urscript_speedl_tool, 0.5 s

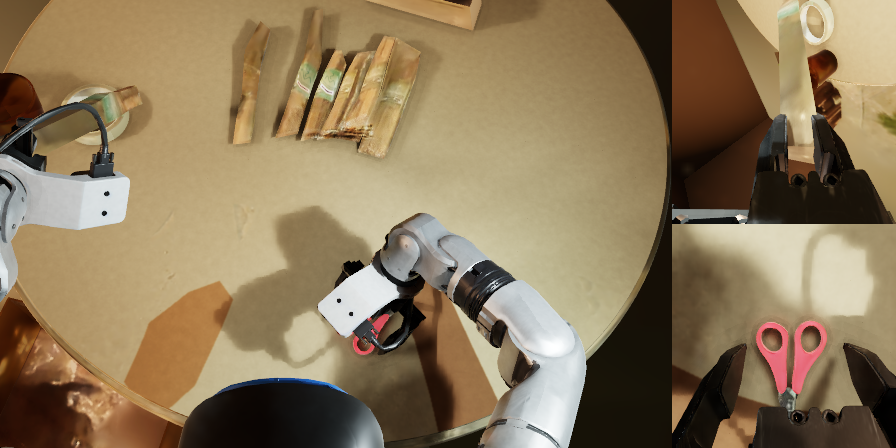R 73 831 258, -31 91 -28, -65 1 76, 82. L -287 589 364, -18 60 78, -16 76 -63, 17. Camera 851, 4 90 44, 100 -5 0

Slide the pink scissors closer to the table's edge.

speedl(in_tool([0.000, 0.001, 0.015, 0.00, 0.00, 0.00]), a=5) # right
rq_move(15) # right
speedl(in_tool([0.000, 0.000, 0.000, 0.00, 0.00, 0.00]), a=5) # left
rq_move(255) # left
